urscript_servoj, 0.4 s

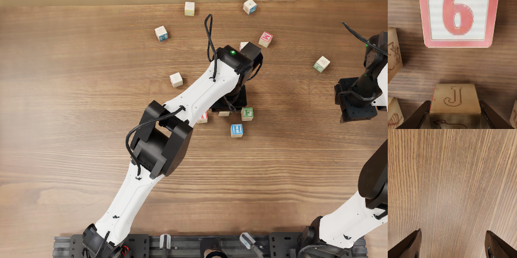R joints -17 107 85 -69 0 68, 332 -350 107, -2 1 -100, -100 -8 2, 50. L joints -39 146 128 -74 0 -40, 377 -51 24, -2 1 -100, 2 -100 -1, 30. Camera 25 27 895, 32 1 -95, -1 -100 -1
servoj([-0.2933, 1.8751, 1.4905, -1.2025, -0.0020, 1.1928]) # right
rq_move(116) # right
servoj([-0.6800, 2.5429, 2.2303, -1.2886, -0.0087, -0.6959]) # left
rq_move(171) # left

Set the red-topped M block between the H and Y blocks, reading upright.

rq_move(129) # right
servoj([-0.6810, 2.5387, 2.2306, -1.2882, -0.0099, -0.6962]) # left
rq_move(108) # left
